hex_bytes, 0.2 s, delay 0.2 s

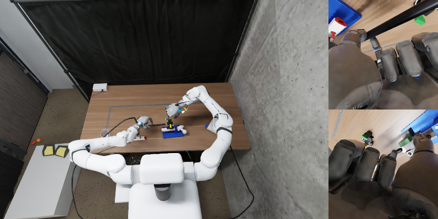R 43 1204 700, -4 96 27, 100 2 9, 40, tips -65 -137 233, -61 -187 234, -30 -144 134, -9 -147 131, 10 -154 123. L -114 1268 663, 39 92 5, -10 -1 99, 10, tips -56 158 220, -56 177 222, -30 153 127, -9 155 123, 10 161 115. Camera 1392, -1 84 54, 100 1 0

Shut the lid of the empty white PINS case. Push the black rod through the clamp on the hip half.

8007DF7FE7F17E77E48C7800800800800800800800800800800800800800800800800800800800800800FFF800800800800800800800800800800800800800800800
